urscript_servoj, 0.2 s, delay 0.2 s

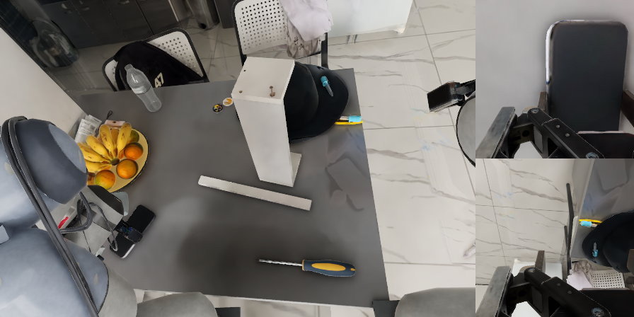R joints -2 -62 -9 -159 -5 125 -6, 346 -323 385, 45 0 -90, 1 100 0, 88. L joints 12 12 24 -155 -23 166 90, 302 514 5, 0 0 -100, 54 84 0, 78. Camera -12 -15 868, 52 17 -83, -2 -98 -21
servoj([-0.0350, -1.0786, -0.1565, -2.7747, -0.0890, 2.1737, -0.1001]) # right
rq_move(0) # right
servoj([0.2048, 0.2078, 0.4113, -2.7125, -0.3999, 2.8905, 1.5655]) # left
rq_move(29) # left

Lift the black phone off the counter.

servoj([-0.0491, -0.9989, -0.0796, -2.7122, -0.0813, 2.0870, 0.0446]) # right
servoj([0.1094, 0.0707, 0.5410, -2.7449, -0.1499, 2.8076, 1.3630]) # left
rq_move(147) # left
